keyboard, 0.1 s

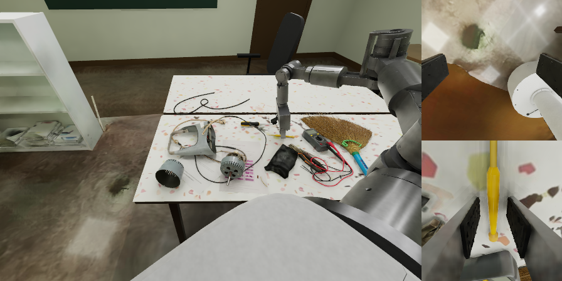R 378 607 726, 25 97 -4, 16 0 99, 27. L -635 576 75, 0 100 2, 81 -1 59, 94. Base. Head -36 42. Camera 626, 0 67 74, 100 -1 0

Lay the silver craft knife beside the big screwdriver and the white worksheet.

R> d2 r11 s3 l1 x1
